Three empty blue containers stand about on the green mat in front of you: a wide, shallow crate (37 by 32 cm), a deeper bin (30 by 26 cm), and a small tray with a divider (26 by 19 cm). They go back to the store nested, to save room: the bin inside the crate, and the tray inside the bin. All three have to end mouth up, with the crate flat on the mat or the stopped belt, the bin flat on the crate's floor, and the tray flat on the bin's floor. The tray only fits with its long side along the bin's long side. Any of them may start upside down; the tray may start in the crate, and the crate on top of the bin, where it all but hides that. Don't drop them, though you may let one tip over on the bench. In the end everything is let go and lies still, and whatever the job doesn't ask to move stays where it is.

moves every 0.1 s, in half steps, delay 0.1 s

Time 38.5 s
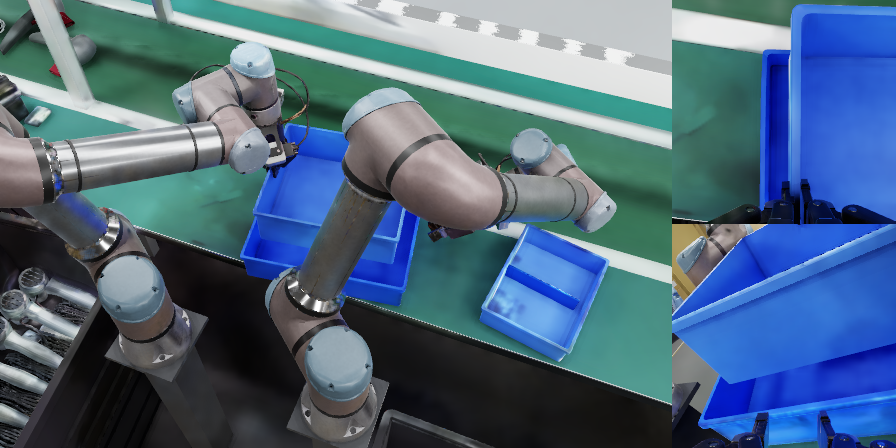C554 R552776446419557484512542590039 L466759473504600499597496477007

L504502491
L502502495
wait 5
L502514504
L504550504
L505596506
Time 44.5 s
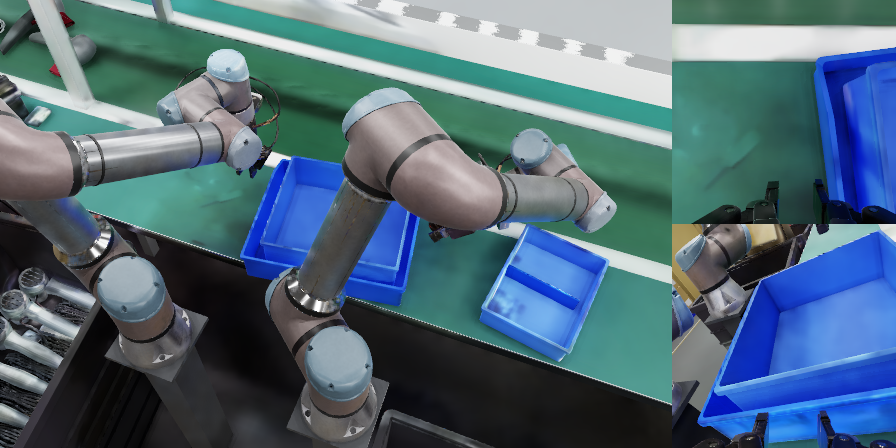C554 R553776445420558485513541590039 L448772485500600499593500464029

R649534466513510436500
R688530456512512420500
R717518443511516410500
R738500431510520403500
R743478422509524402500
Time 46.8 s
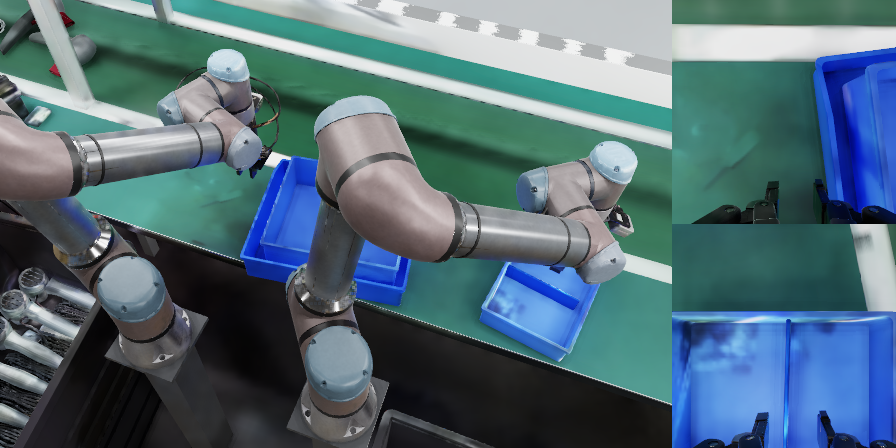C554 R618772423500600499554501584039 L449772485500600499593500464029

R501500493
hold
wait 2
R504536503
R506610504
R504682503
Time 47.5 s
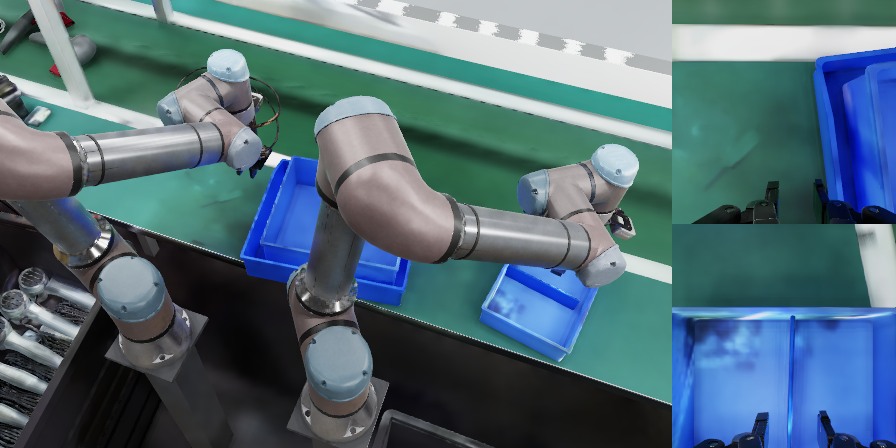C554 R618773422500600499553500585039 L449772485500600499593500464029

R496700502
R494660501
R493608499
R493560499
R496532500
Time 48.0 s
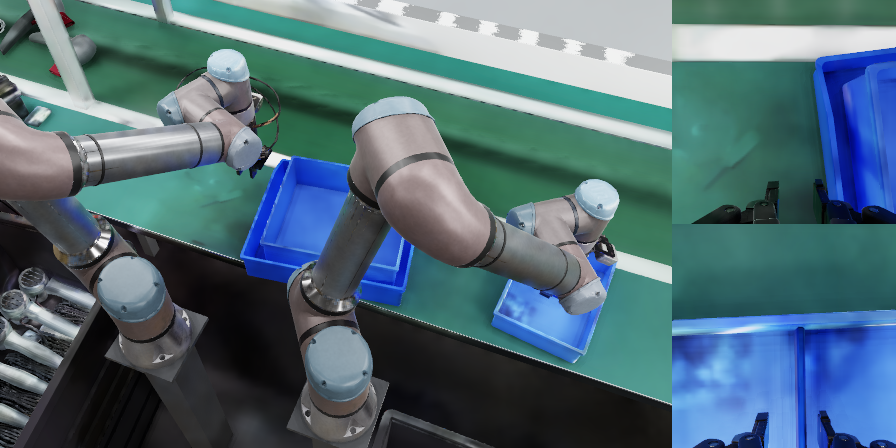C554 R619796422500600499553500585039 L449772485500600499593500464029

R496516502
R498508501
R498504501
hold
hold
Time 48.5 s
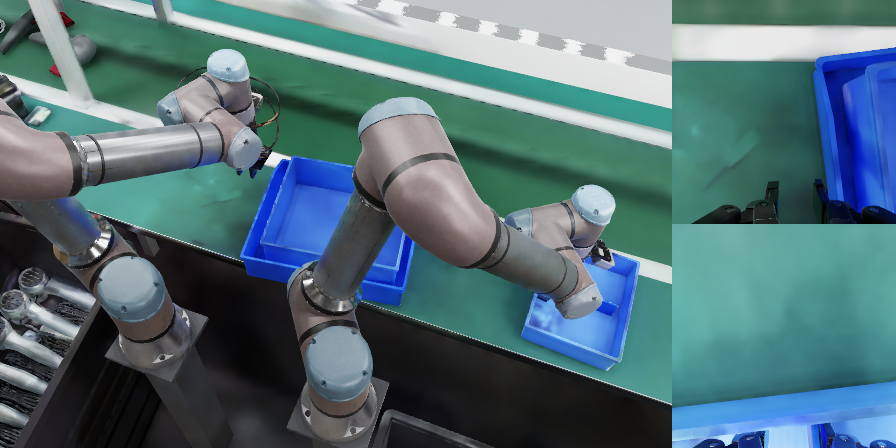C554 R618799422500600499553500585039 L449772485500600499593500464029

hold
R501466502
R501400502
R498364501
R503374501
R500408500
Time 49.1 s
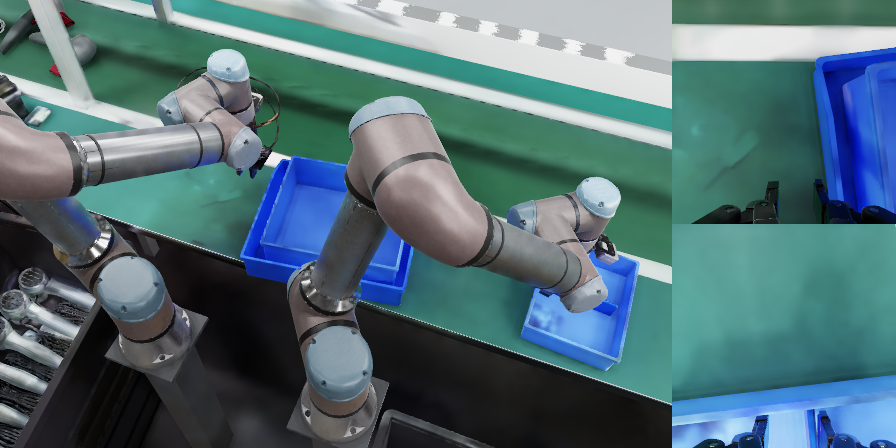C554 R618792422499600499553501585039 L449772485500600499593500464029

R500444500
R501468502
R503484501
R503496501
R503504501
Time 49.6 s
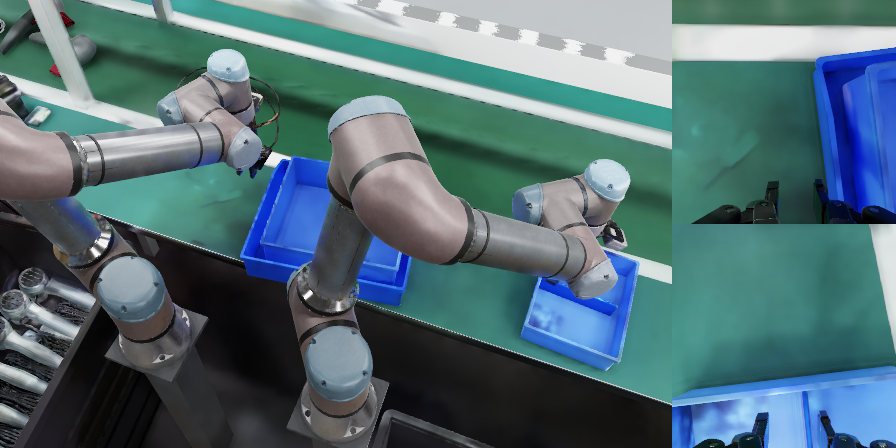C554 R618782422500600499553501585039 L449772485500600499593500464029

R501508502
R500510500
R500510500
R498510501
R497508499
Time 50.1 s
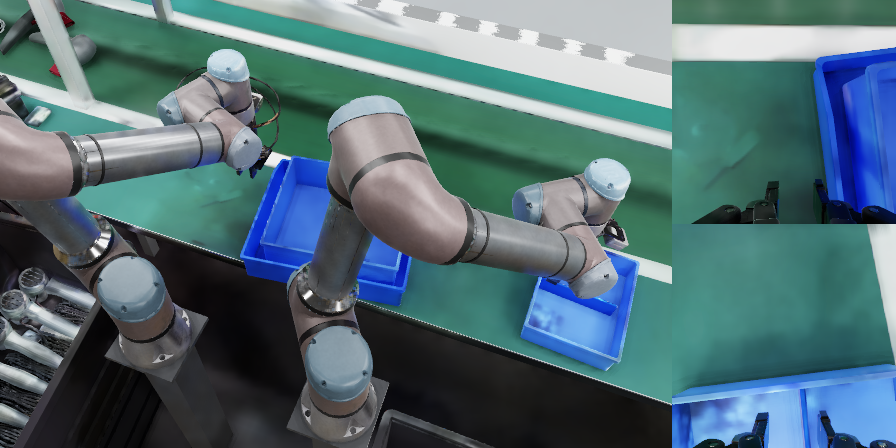C554 R618782422500600500553500585039 L449772485500600499593500464029

R497504499
hold
hold
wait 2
R541496493500492500500
R616496478500478500500
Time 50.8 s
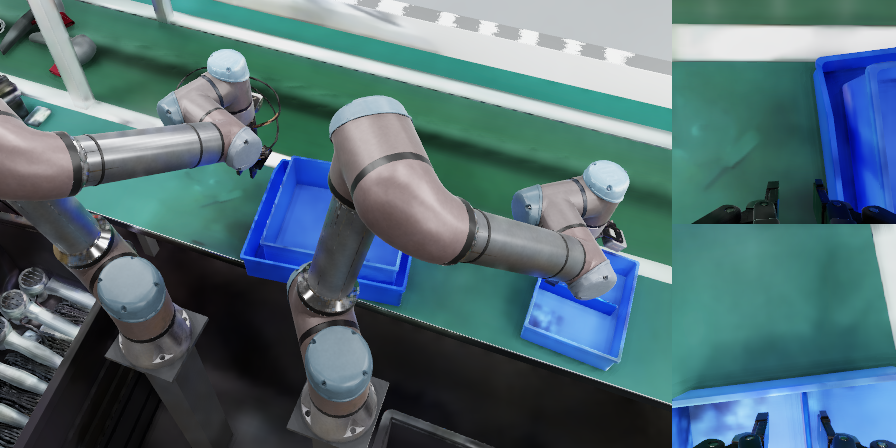C554 R618783422500600499553501585039 L449772485500600499593500464029

R656498467502472499500
R637500470500476500500
R598500478500482500500
R555500486500490500500
R530500492
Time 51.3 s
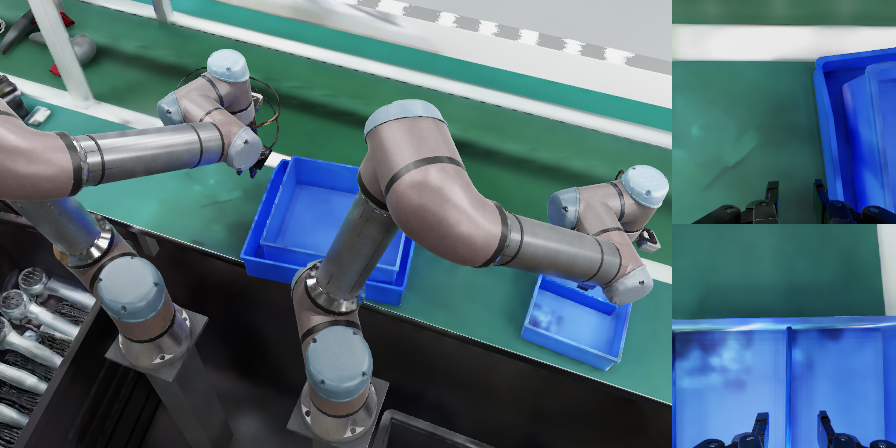C554 R635782419500600500544500590039 L449772485500600499593500464029

R515500495
R508500498
R504500498
hold
hold
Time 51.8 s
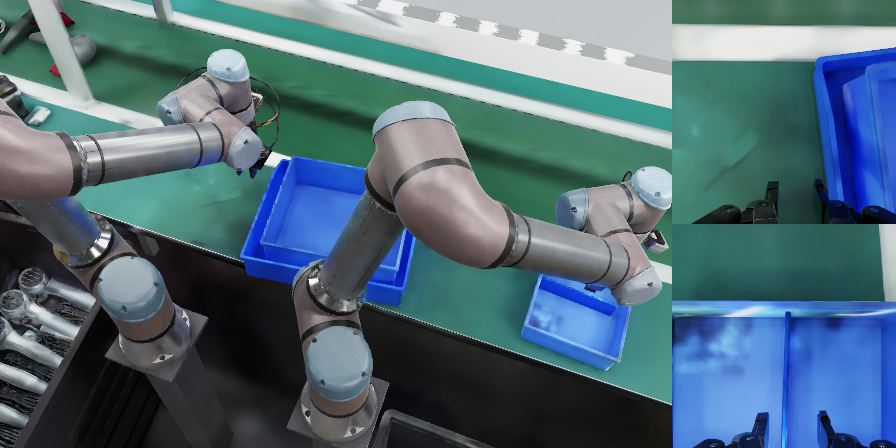C554 R637782418500600500542500591039 L449772485500600499593500464029

hold
R501536502
R501602502
R498634501
R497620499
R496586500
R496550500
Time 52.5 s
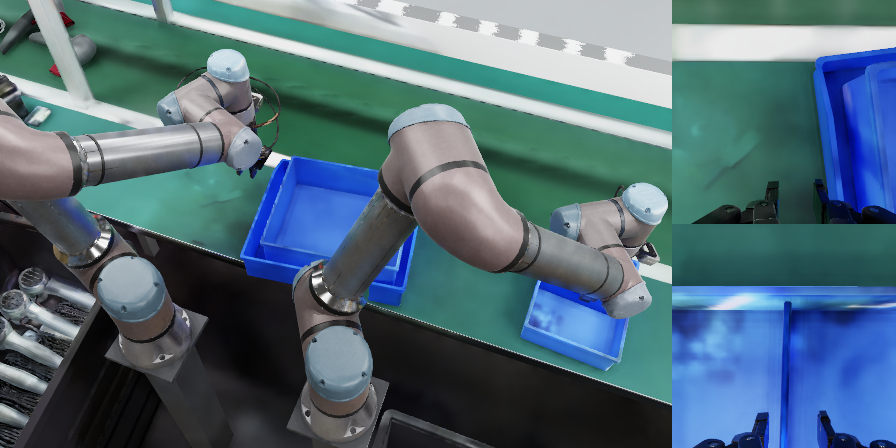C554 R638795418500600500542500591039 L449772485500600499593500464029

R497524499
R498512501
R498504501
hold
hold
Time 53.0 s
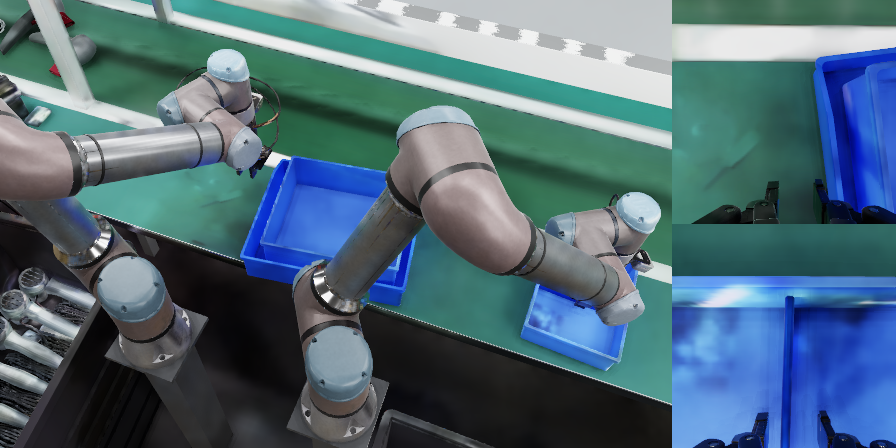C554 R637800418500600500542500591039 L449772485500600499593500464029

hold
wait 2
R500496500
R503496501
R503496501
hold
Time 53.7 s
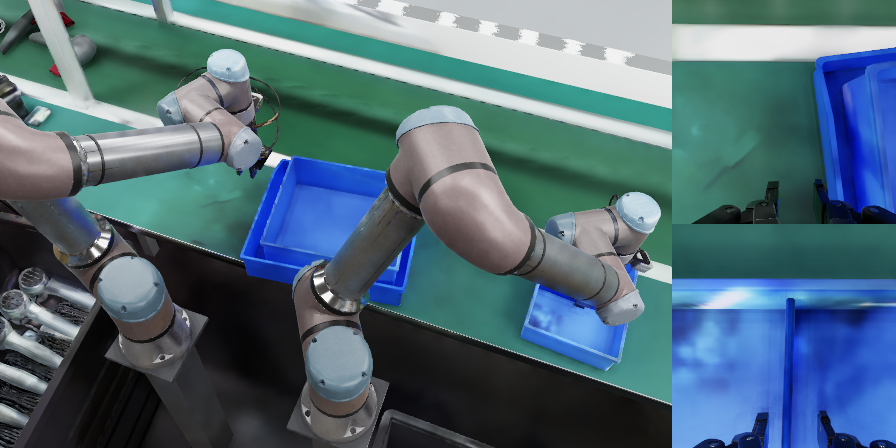C554 R637799418500600500542501591039 L449772485500600499593500464029

hold
hold
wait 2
R500502500500500500461
R500502500500500500461
R500500500500500500461
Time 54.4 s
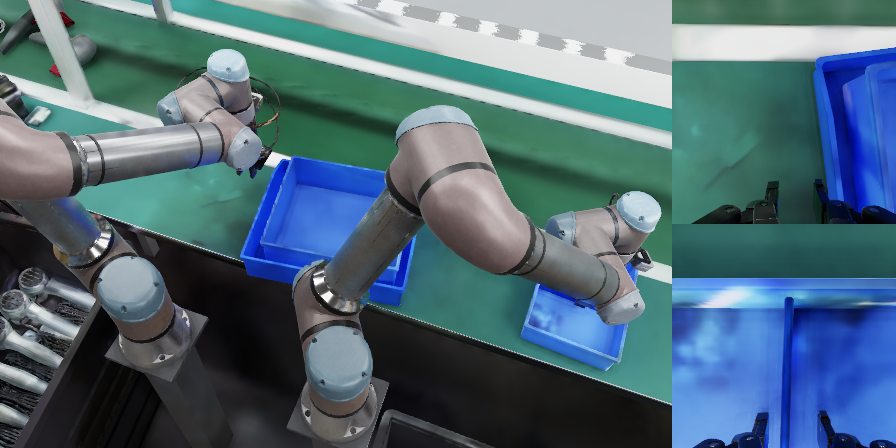C554 R637799418500600500542500591039 L449772485500600499593500464029

hold
R499502498500500500473
R498502501500500500488
R498502501502500499493
R498502501503500501493
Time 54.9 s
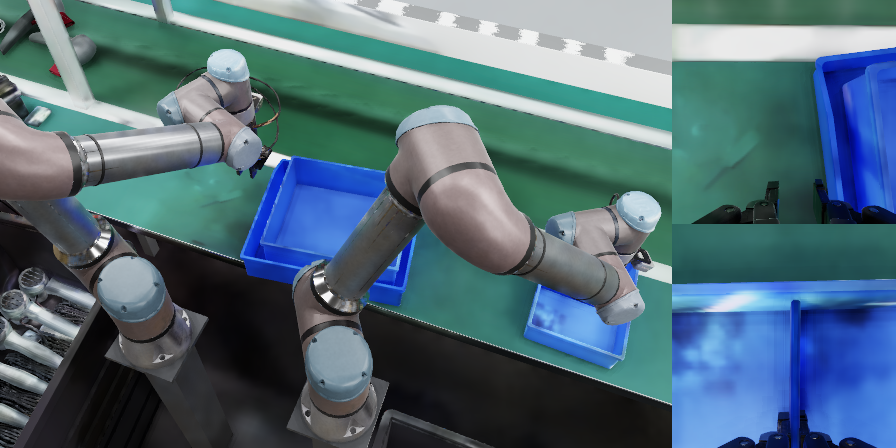C554 R638799418500600499542501591007 L449772485500600499593500464029

R501482502501500502493
R504438503
R506378504
R507322501
R500298500
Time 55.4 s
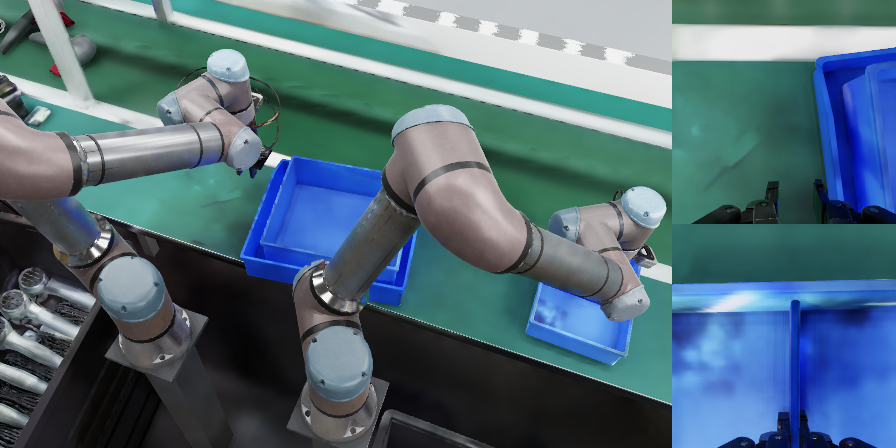C554 R638793418499600500542500591007 L449772485500600499593500464029

R495318498
R492368497
R492416497
R495454498
R497476499
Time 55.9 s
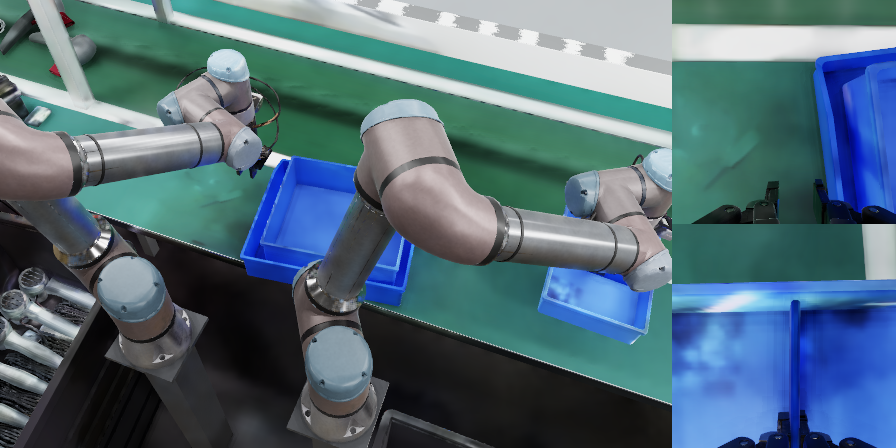C554 R638770418499600500542500591007 L449772485500600499593500464029

R499488498
R500492500
R502496499
hold
hold
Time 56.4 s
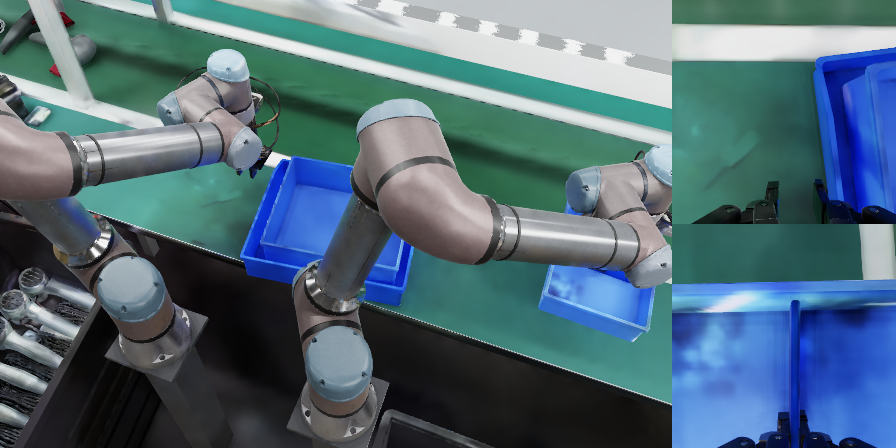C554 R637768418499600500542500591007 L449772485500600499593500464029

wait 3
R496502502
R491500509500502500493
R483500520500506500493
R470500533500510500493
R457498548500516500493
R444496562500520500493
R430496575500524500493
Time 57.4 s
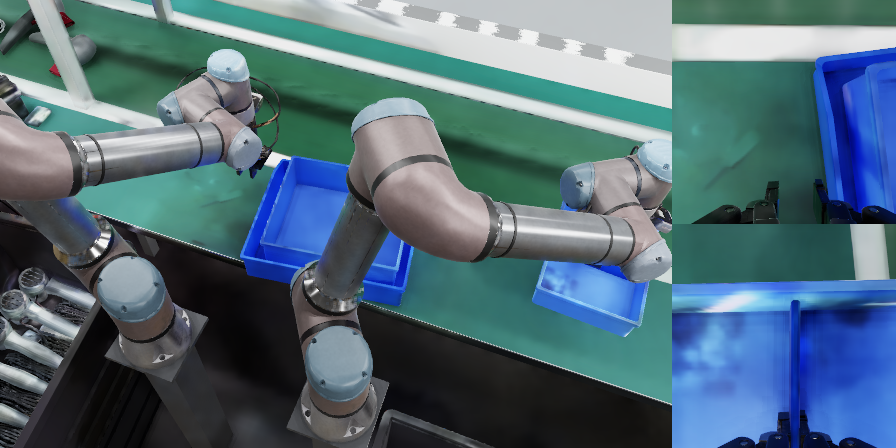C554 R635768422500600500546501589007 L449772485500600499593500464029

R417494584500528500493
R403494593500532500493
R391494599500536500493
R377494604500538500493
R365494605500542500493
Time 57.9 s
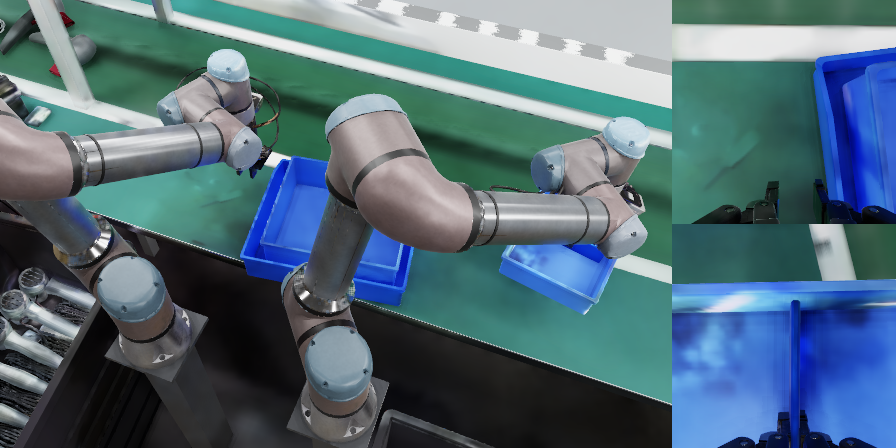C554 R622767434500600499559501581007 L449772485500600499593500464029

R353496604500544500493
R342496604500546500493
R333496599500548500493
R324498595500550500493
R318498588500552500493
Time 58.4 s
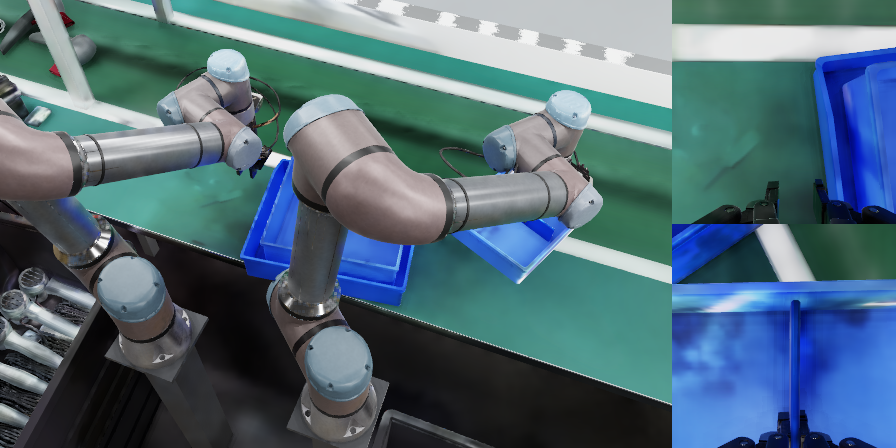C554 R600766450500600499576501565007 L449772485500600499593500464029

R312500580500554500493
R309500570500554500493
R307500561500554500493
R306502550500554500493
R308502540500552500493
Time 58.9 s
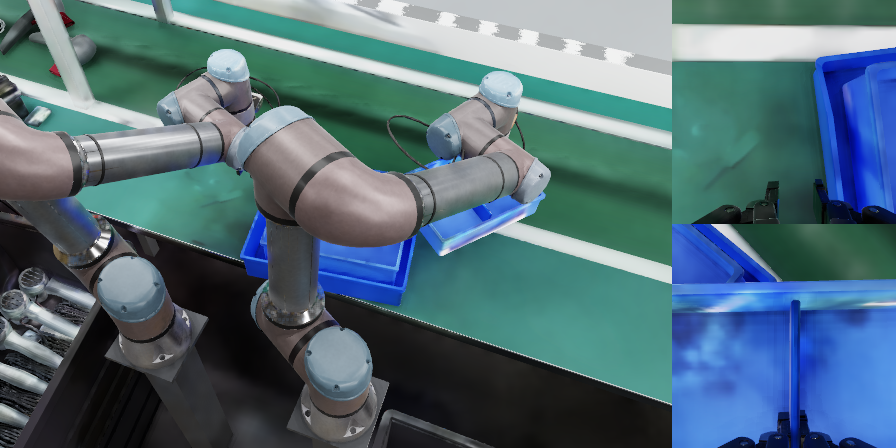C554 R572766463500600499591500542007 L449772485500600499593500464029

R309504530500552500493
R314506521500550500493
R321506513500550500493
R330508504500548500493
R337508496500546500493
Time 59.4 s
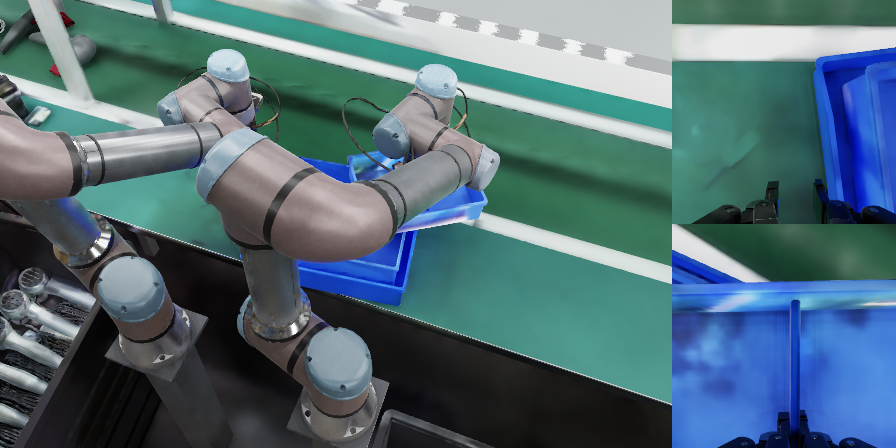C554 R544766467500600500599500516007 L449772485500600499593500464029

R348508491500544500493
R359508485500540500493
R370508482500538500493
R385508479500534500493
R398508479500530500493
